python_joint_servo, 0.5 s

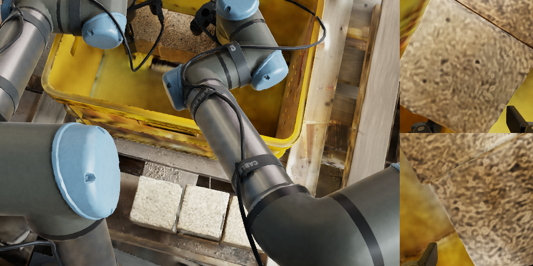R joints -51 -123 -87 -59 88 -26, 619 33 79, 6 0 -100, 90 -43 6, 88. L joints -77 -115 -96 -60 92 71, 618 292 90, -3 0 -100, -85 -53 3, 72. Camera 129 -19 1151, 27 7 -96, 25 -97 0
right.servo_j([-0.897, -2.141, -1.513, -1.036, 1.534, -0.457])
right.gripper.move(0.088)
left.servo_j([-1.342, -2.006, -1.684, -1.051, 1.605, 1.231])
left.gripper.move(0.072)

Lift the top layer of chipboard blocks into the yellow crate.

right.servo_j([-0.903, -2.192, -1.506, -0.983, 1.541, -0.468])
left.servo_j([-1.351, -2.062, -1.681, -0.998, 1.594, 1.229])
